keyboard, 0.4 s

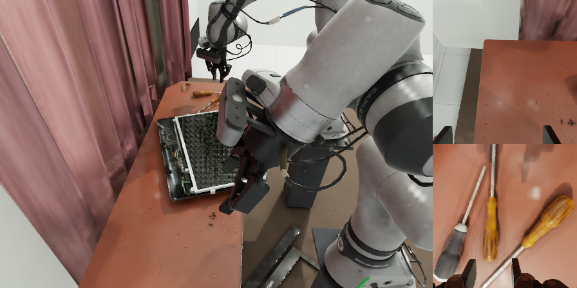R 12 703 1259, 0 100 1, -81 -1 58, 39. L 15 398 323, -50 87 0, 6 3 100, 89. Camera 811, 0 67 75, 100 0 0

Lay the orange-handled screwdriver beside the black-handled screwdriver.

R> r38 s1 x1
